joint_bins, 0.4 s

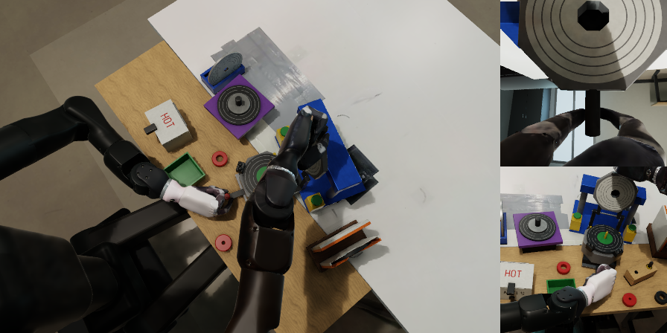R joints -92 -33 83 22 -67 -8 14, 655 -54 278, 79 -15 -59, 18 98 -1, 11, tips -19 95 177, -20 127 190, -27 87 128, -44 92 126, -64 97 121. L joints -41 28 -71 -12 113 -3 -21, 431 -4 25, 87 3 -50, 3 -100 -1, 16, tips -2 107 162, -4 149 168, 13 111 115, 30 104 112, 46 110 111. Camera 399 -187 917, 13 24 -96, 85 -52 -1

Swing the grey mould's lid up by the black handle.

127 128 131 128 130 131 126 86 128 120 131 128 129 128 128 128 128 128 128 128 128 128 128 128 128 128 128 128 128 128 0 128 128 128 128 128 128 128 128 128 128 128 128 128 128 128
